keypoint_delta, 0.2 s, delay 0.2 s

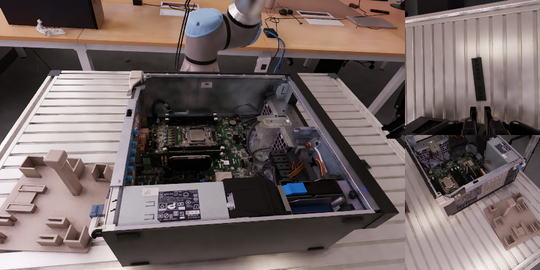R 420 304 329, -3 97 25, 7 25 -97, 15. Camera 474, 5 72 69, 100 -7 0

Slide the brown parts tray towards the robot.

R370478498504506488503502470
